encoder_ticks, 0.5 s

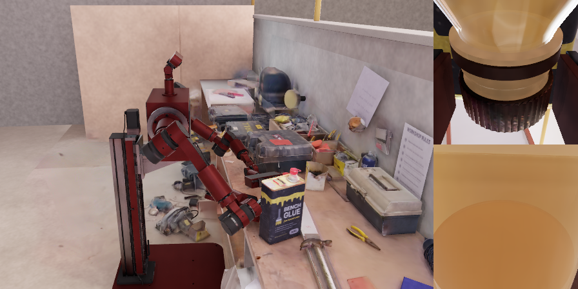R joints -51 64 149 120 135 112 109, 487 -279 36, 96 -2 -29, -2 -100 1, 52. L joints 32 106 7 -48 122 31 -5, 490 -275 175, 29 -93 22, 95 30 0, 38. Torso joints 569. Base. Head 0 40. Camera 158 -1747 901, 5 94 -34, 100 -5 0
1468,2776,3740,3412,3581,3323,3285,52,2416,3256,2123,1507,3431,2401,1987,38,569,0,0,2048,2047,2502

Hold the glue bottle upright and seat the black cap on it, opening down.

1468,2776,3740,3412,3581,3323,3285,41,2416,3256,2123,1507,3431,2402,1987,33,569,0,0,2048,2047,2501
